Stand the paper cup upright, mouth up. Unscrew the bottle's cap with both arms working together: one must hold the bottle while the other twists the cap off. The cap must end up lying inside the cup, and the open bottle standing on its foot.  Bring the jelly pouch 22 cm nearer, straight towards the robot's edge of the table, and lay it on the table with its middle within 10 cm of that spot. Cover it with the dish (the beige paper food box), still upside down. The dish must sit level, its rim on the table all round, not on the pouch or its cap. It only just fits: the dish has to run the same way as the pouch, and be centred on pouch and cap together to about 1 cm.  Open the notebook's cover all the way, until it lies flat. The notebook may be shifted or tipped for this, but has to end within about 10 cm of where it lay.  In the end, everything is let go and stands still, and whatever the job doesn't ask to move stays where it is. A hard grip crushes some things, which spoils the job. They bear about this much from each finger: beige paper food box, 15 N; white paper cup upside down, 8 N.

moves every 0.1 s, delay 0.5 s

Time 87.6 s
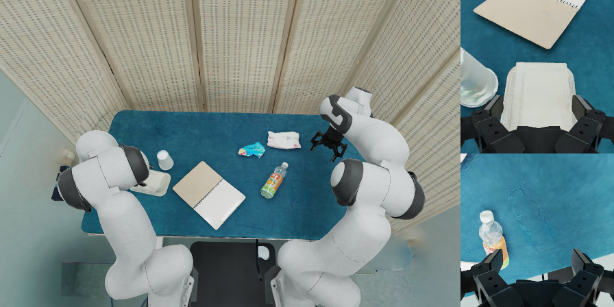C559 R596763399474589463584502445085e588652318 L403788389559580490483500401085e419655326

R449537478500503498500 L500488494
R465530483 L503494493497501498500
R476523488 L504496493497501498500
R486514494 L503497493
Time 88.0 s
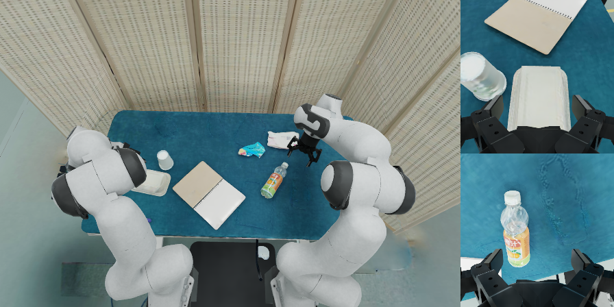C559 R571772396475589463584501445085e582650318 L397775390559580491483501401085e419652322

R491508499 L503497494
R494504501 L503497494
R494503502 L503497494
R494503502 L503497494
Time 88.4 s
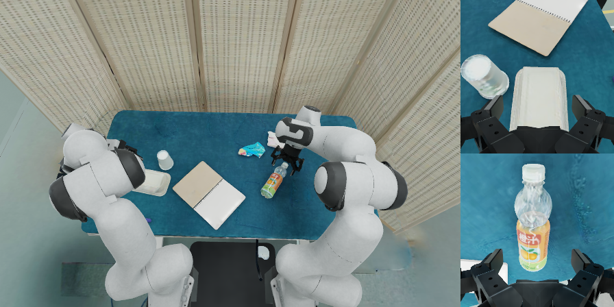C559 R559781390476590463584500445085e579650319 L397772390560580491483501401085e419651320

R494503502 L503497494
R494503502 L501497495
R494503501 L500498497
R495502501 L499498499
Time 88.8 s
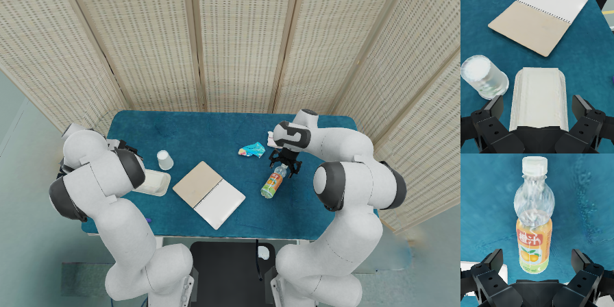C559 R558783389476590463584500445085e579650319 L397772390560580491483501401085e419651320

R497502501 L500498500
hold
hold
hold
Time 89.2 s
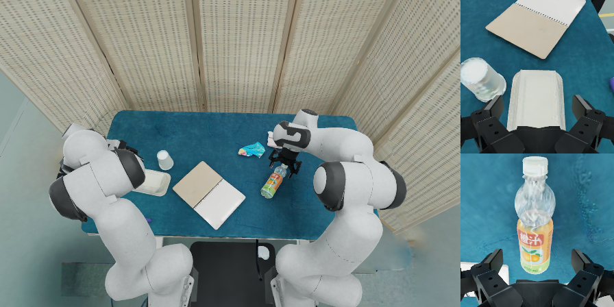C559 R557783390476590464583499444085e579650319 L397772389561579489483499402085e419651320

hold
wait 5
R499506498
R497513495
R494521492
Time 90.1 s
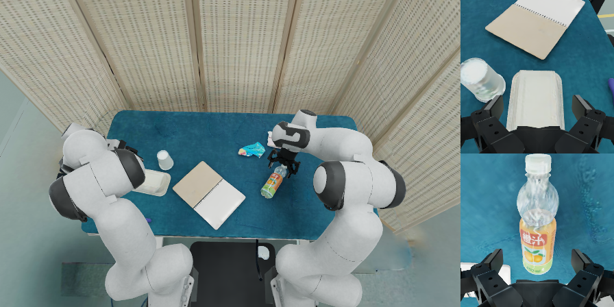C559 R556783389476590463582499443085e579650320 L397772389561579489483499402085e419651320

R493527488
R493527487
R494525487
R495520489
R496516491
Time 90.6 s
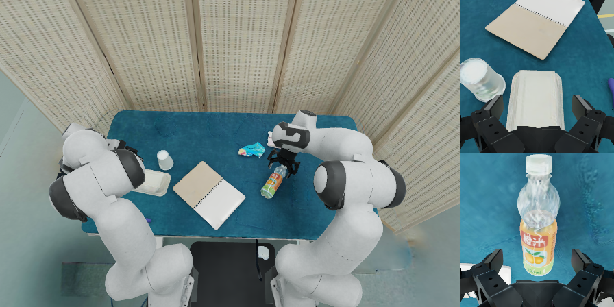C559 R556786389475590464582500443085e579651321 L397772389561579489483499402085e419651320

R497513492
R499511493
R500510493
R500510493500498497500
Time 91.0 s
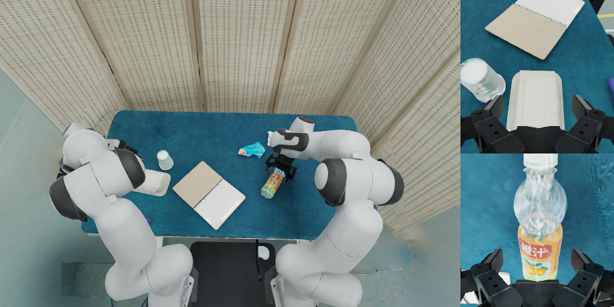C559 R554793387473589464582501442085e581653323 L397772389561579488482499402085e419651320

R501509492500498497500
R502509491500498497500
R503507492500498497500
R504505493500498497500
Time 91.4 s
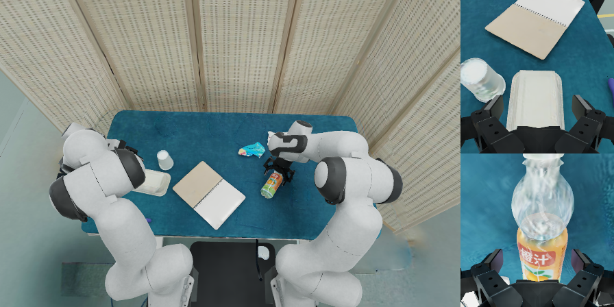C559 R552796385472589464581502442085e581655325 L397772389561579488482499402085e419651320

R504503495501498497500
R504502496501498497500
R504502496501498497500
R504501497500498497500
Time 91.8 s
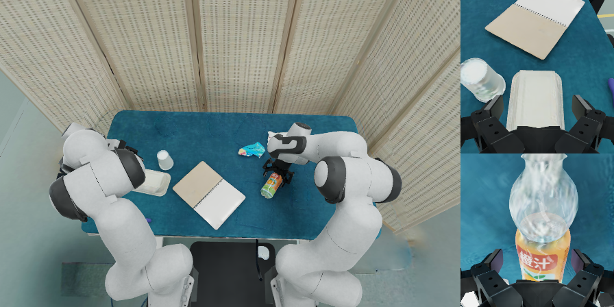C559 R551798384472589464581502442085e581655326 L397772389561579488482499402085e419651320

R505500497500498497500
R505500497500498497500
R505500497500498497500
R505500497500498497500
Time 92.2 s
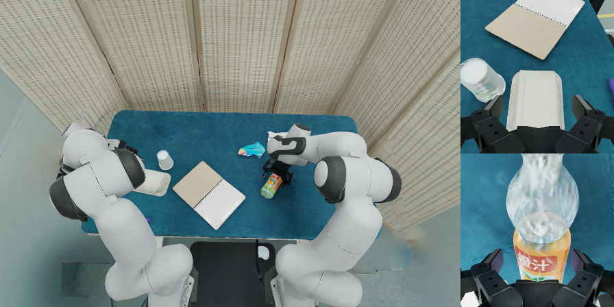C559 R551799384472589464581502442085e581655326 L397772389561579488482499402085e419651320

R505500497500498497500
R504500498
R503499498
R502498499
R502497499
R502497499
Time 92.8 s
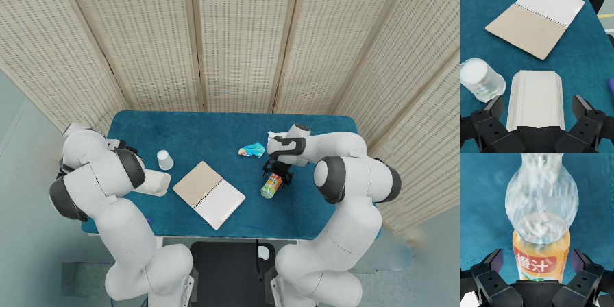C559 R552799383474589464582501443085e581655326 L397771389561579488483499402085e419651320

R502497499
R502497499
R502497499
R501497499
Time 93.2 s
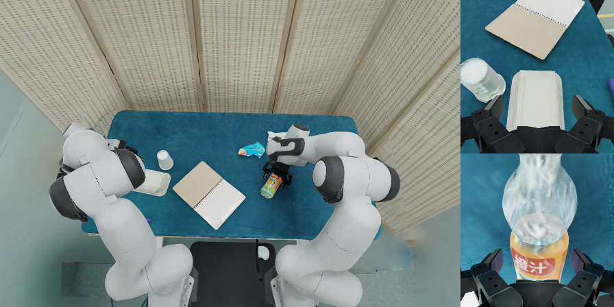C559 R552800383475590463582500443085e580655326 L397771389561579488483499402085e419651320

R501498499
R500499498
hold
hold
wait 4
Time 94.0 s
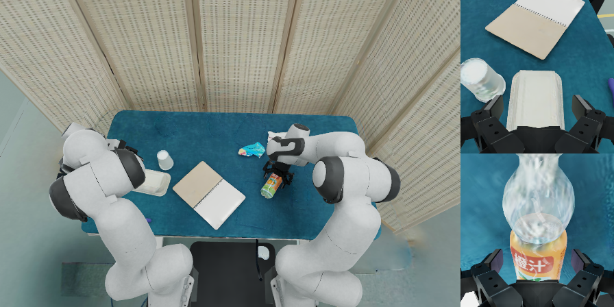C559 R552799383475590463582500443085e580655326 L397772389561579488483499402085e419651320

hold
R500499500500500500460 L500500500501500500470
R500500500500500500460 L500500500501500500470
R500500500500500500460 L499500500501500500473
R500500500500500500460 L499500500501500500482
R500500500500500500460 L499501500501500500491
R500500500500500500460
R500501500500500501460
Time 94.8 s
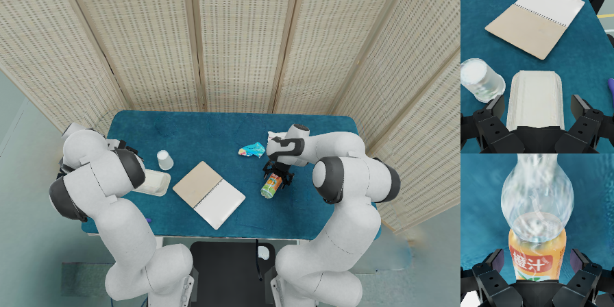C559 R552799383475590463582499443074e580655325 L398771389561579488483499402073e419650320

R500500501500500501460
hold
hold
hold
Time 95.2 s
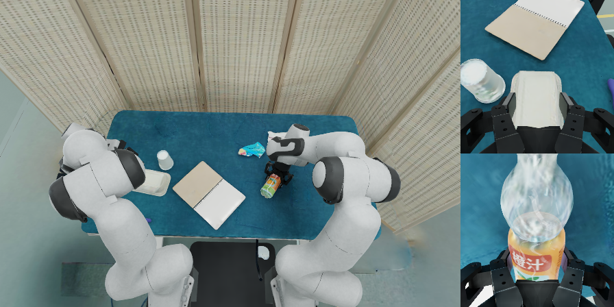C559 R552799383476590463582499443056e580655325 L398771389561579488483499402055e419650320

hold
R500491501
R500482501
R499464501502500500490
R497449501503499499490
R488436504510497494490
R482429506518495490490
R467431513526493485490
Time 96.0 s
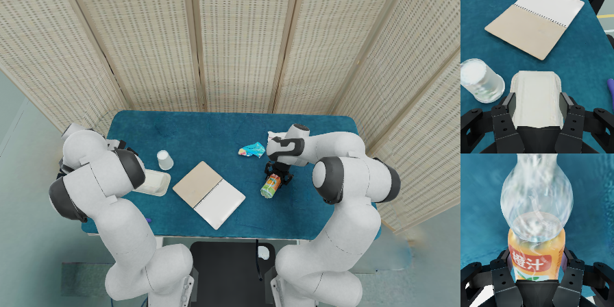C559 R553798383476590464582499443056e579653324 L398771388561579488483499402055e419650320

R456436520532493481490
R445449527536492479490
R439461532537492479490
R439477535535492482490 L508496504500501502500
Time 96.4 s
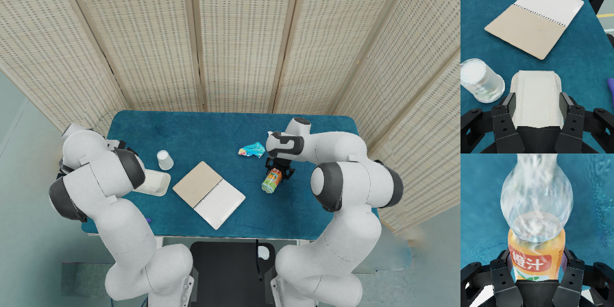C559 R552787387480593470583500445056e575648317 L397771388561579489482500402055e419650320

R454490526525494489490 L507496504
R458498528522495492490 L514493507500501503500
R470502526517497496490 L512494505499501503500
R464505533520497495490 L527488510499502506500
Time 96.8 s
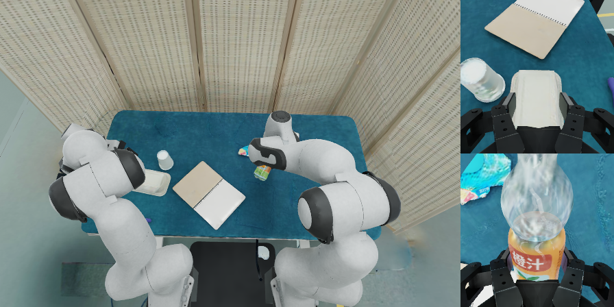C559 R537767398504600506588499453056e563640301 L397772388561579489482500402055e419650320

R467506532516497496490 L523490508499502505500
R456508540521496494490 L535484513499503508500
R463508535517497496490 L526487508498503507500
R455514543523497493490 L539481513499504510500
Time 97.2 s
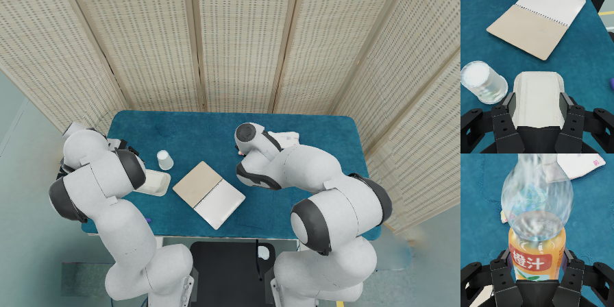C559 R524762405516593533592498460056e559639300 L399770390560580490481501402055e421649319

R447519551529496491490 L552475519500506513500
R445530553534496491490 L565469525501507516500
R445541550534495492490 L575464529502508518500
R456548542529497495490 L577463530502508518500
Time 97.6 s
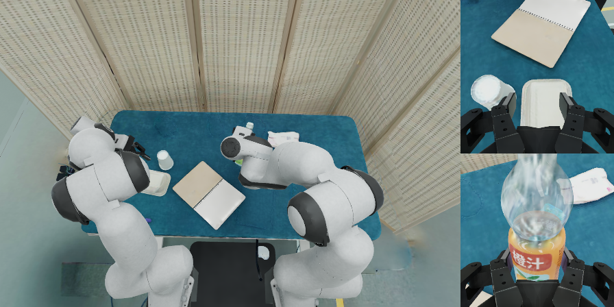C559 R513763412519583552594500466056e556642306 L408767394556582489478502402055e425647316

R468550537523498496490 L575465529503507518500
R481544530515500498490 L571468530503507518500
R490536526509501500490 L569470532504507518500
R496524522506502501490 L569471537504507517500
